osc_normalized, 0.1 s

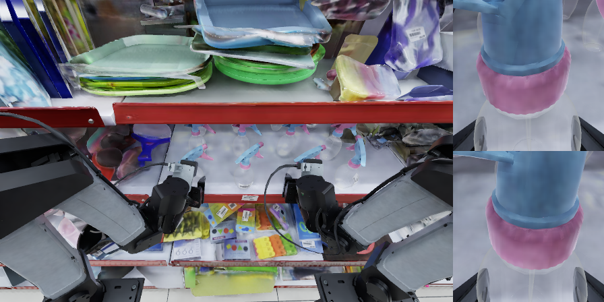R 290 -218 49, 93 -9 -35, -9 -100 2, 61. L 292 106 53, 92 -22 -33, -24 -97 -2, 61. Camera -78 11 546, 70 -1 -71, -2 -100 0

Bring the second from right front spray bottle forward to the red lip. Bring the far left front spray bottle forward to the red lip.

[0.003, 0.006, 0.000, 0.001, 0.002, 0.014, -0.04, 0.000, 0.000, 0.000, 0.000, 0.000, 0.000, -0.03]
